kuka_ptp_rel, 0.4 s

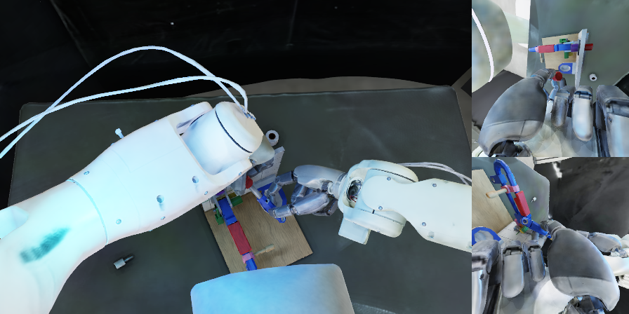R joints 129 -52 -46 122 -8 -3 -21, 343 -26 258, -36 79 -50, -72 10 68, 14, tips -38 -85 195, -36 -104 194, -20 -77 98, -1 -80 91, 17 -86 81. L joints 146 -18 -45 101 -57 33 2, 388 20 301, -25 23 -94, 80 -50 -33, 18, tips -43 85 193, -43 111 194, -20 75 101, 1 78 94, 18 84 83. Camera 176 51 1037, 33 -2 -94, -6 -100 0

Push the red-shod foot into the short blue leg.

R: GRIP(0.0)
L: PTP_REL {A1 -0.12, A2 0.38, A3 0.25, A4 0.72, A5 1.30, A6 -0.37, A7 -1.67}
L: GRIP(0.0)
